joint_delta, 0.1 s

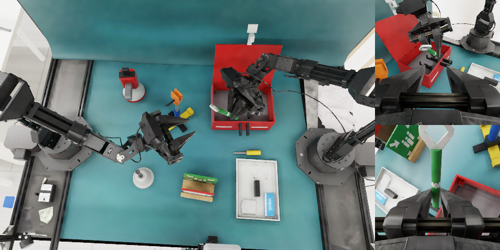R joints -39 4 27 48 69 -82, 94 -119 153, -55 41 -72, 81 45 -36, 11. L joints -19 -4 39 -77 -49 56, 8 20 243, 49 -84 -23, -87 -50 0, 33. Camera -254 9 988, 34 2 -94, 5 -100 0

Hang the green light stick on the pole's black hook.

R501515567736473271489 L500500500500500500499
